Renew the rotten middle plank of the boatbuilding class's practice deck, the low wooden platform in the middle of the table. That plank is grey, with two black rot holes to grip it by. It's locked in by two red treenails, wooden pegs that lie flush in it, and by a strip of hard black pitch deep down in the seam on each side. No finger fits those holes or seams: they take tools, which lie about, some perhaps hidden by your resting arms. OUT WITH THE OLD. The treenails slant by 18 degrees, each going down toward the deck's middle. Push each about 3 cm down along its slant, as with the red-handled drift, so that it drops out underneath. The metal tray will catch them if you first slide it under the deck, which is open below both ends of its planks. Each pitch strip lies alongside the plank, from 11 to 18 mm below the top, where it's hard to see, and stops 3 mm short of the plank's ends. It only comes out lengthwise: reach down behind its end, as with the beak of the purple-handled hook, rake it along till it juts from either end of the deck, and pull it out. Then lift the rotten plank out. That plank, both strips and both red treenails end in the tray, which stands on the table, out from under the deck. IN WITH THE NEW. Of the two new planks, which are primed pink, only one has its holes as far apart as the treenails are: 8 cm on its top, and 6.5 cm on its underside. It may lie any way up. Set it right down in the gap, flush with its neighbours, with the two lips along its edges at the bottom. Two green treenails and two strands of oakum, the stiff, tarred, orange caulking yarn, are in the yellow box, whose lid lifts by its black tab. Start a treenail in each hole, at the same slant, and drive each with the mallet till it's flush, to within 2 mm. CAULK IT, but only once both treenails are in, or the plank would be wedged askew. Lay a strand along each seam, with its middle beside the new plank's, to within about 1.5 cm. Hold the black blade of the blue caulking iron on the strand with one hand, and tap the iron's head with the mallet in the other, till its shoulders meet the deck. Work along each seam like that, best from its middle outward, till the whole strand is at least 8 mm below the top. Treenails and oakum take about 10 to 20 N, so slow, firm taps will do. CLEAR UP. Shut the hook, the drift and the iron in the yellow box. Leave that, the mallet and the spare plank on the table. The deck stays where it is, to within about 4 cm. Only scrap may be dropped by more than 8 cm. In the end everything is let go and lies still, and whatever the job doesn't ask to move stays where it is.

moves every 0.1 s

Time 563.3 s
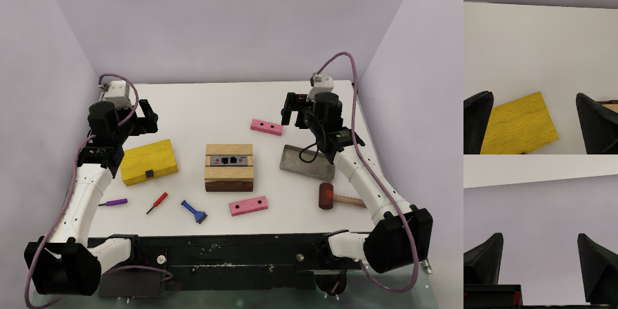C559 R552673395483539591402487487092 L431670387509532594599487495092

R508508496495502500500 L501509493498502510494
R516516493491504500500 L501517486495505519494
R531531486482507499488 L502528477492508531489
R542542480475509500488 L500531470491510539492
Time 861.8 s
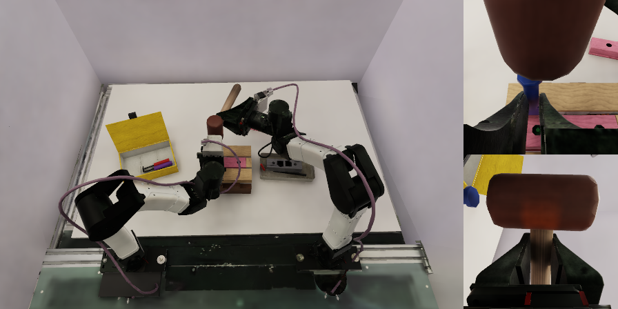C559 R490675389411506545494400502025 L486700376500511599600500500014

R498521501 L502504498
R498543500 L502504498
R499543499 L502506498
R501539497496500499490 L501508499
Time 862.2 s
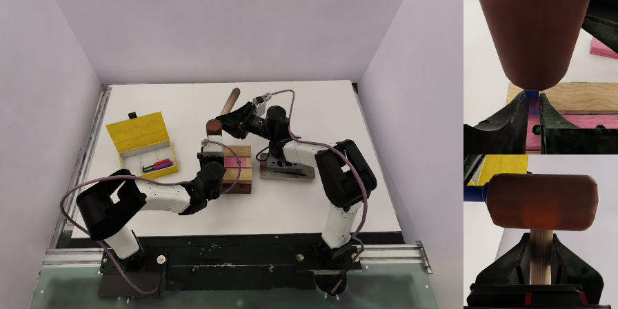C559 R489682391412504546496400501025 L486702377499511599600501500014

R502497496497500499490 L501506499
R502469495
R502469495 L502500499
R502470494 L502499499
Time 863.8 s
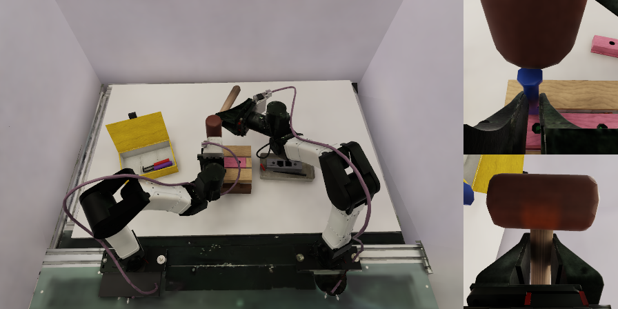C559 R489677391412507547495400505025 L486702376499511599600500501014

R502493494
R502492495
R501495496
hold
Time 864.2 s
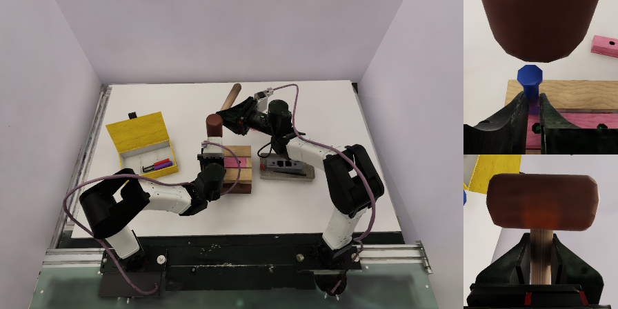C559 R490674390412506547495400502025 L486702376499511599600500501014

R500505500
R500506500
R500506500
R500506501
R500505501
R500505500
R500505501
R500505501
R500505500
R500503500 L503498500500502499490
R500501500 L505497500501503498490
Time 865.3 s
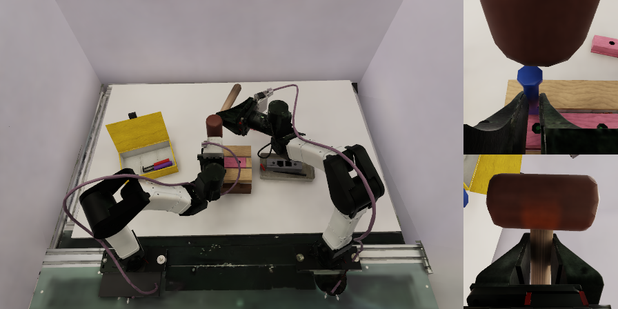C559 R490675389412506546495400503025 L486702376499511599600500501014

R505499502 L509494499501503497490
R511499504499501500490 L513492499502503496490
R519498504 L519489499501503496490
R526498502 L524488500501503496490
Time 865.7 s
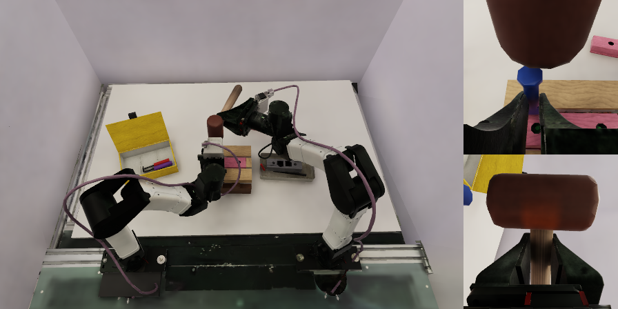C559 R492676390412507547494400504025 L487702376499510599600500501014

R532495501 L527487500501502497490
R533490498 L527488500500501498490
R531484495504498502490 L521492501499500500490
R529483492504497502490 L518495502499499502490
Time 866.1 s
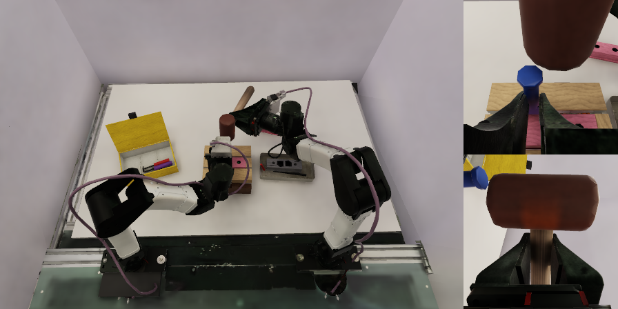C559 R501678392414509550494400507025 L493699376501510600600499499014

R520485492504496501490 L513497502
R511487493504496501490 L509498503
R504488493503496501490 L504499503
R502490494503497501490 L503499503
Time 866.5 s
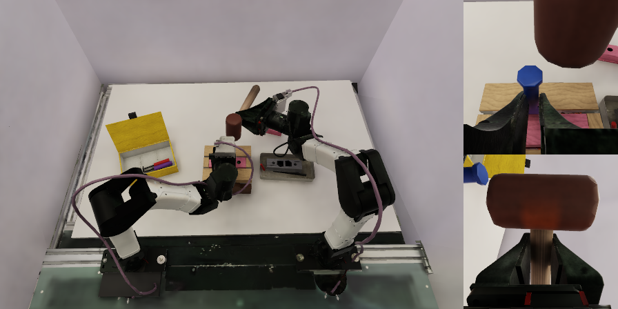C559 R505677391413508549494400506025 L495699375501510600600500499014

R502490495503498501490 L503499503
R502490495503498501490 L503499503
R502490496503498501490 L502499503
R502492497 L501498502
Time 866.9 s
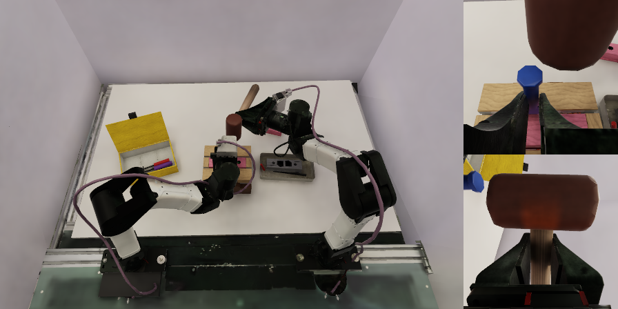C559 R505675390412507547495400504025 L496699376501511599600502499014

R501496498 L500498502
L500498502
R501500502 L499498501
R501500503 L499498501
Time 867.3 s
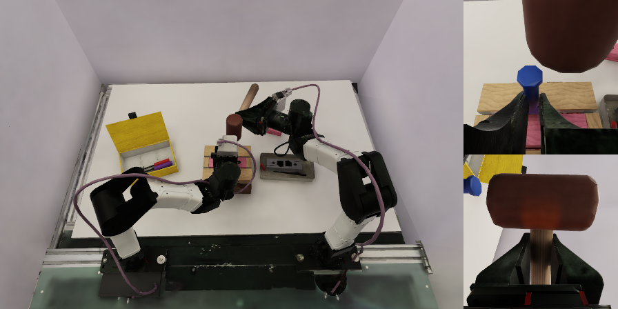C559 R505674389412506546495400504025 L496699376501511599600502499014

R501500502 L499498501
R501500502 L499498501
L499498501
L499498501
L499498501
R500498501 L498495502500499499490
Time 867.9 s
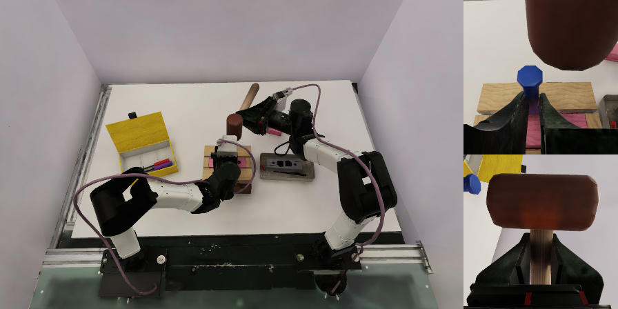C559 R505674390412506547495400503025 L496699376501511599600501499014

R500495501 L497492503
R507494501 L504488501
R515492501 L512486499
R530494500 L522488499
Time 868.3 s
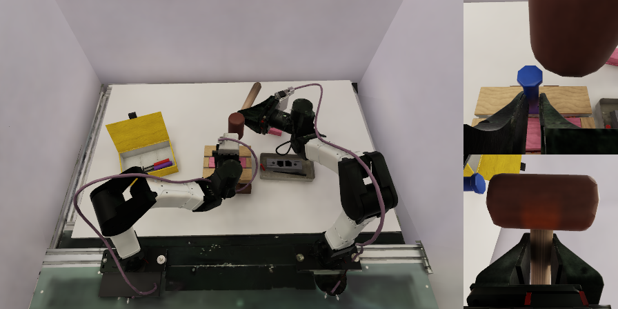C559 R508673391412505548495400502025 L498697377500510599600500500014

R541497498 L528495499
R542503495 L530505497
R537508492497497498490 L526512497498500503490
R519509491496496498490 L513510497498499503490
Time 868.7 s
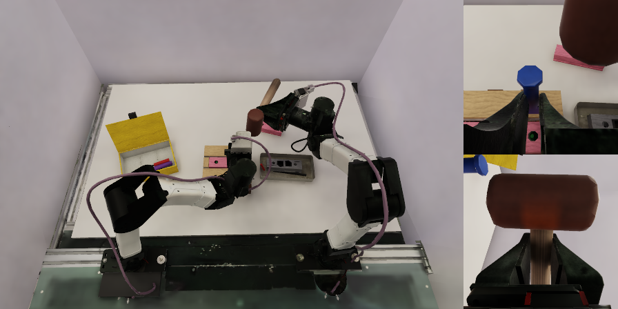C559 R522671393414504551496400500025 L508696377501510599600498499014

R506507490496495499490 L505505498
R497506490496495499490 L500502498
R496507491495496500490 L499502498
R497507493495497500490 L500502498
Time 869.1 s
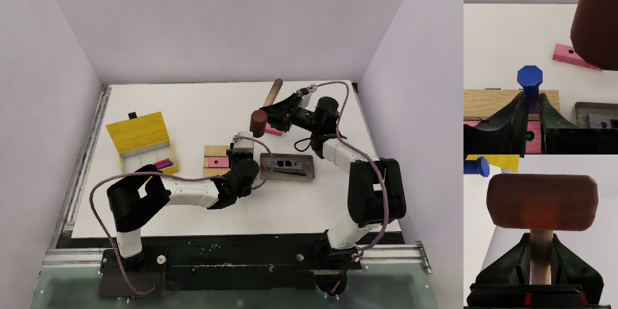C559 R524671392413504549495400499025 L508696377500510599600498500014

R497507494495498500490 L500502498
R497505495495498500490 L500502498
R497504497496499500490 L500501498
R498502498
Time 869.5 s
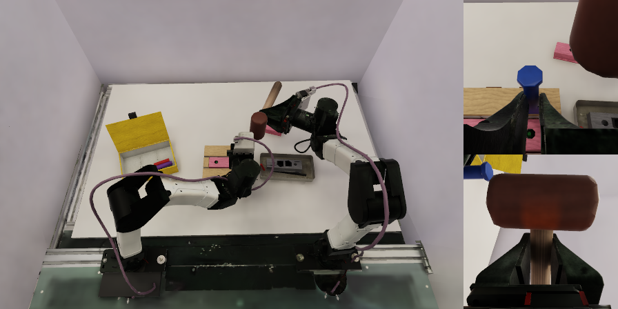C559 R523673391413506548495400503025 L508697377500511599600500500014

R498501499
R498500499
hold
hold
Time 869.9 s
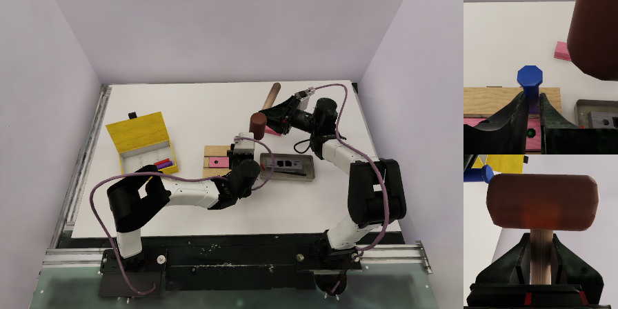C559 R523673390412506548495400504025 L508697377500511599600500500014

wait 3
L499504501499500500490
L498507502497499500490
L498507502497499500490
L498506502
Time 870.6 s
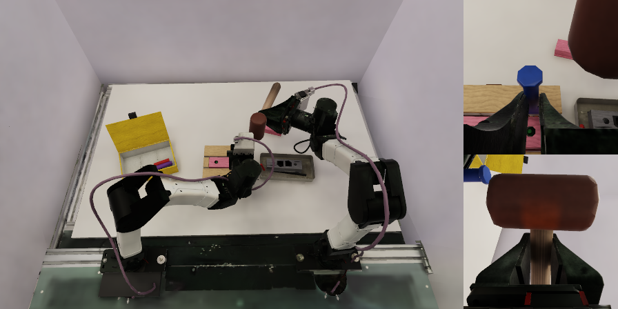C559 R523673390412506547495400504025 L508698376499513599600499501014

L498504502
L499503502
L499502503
L499502503
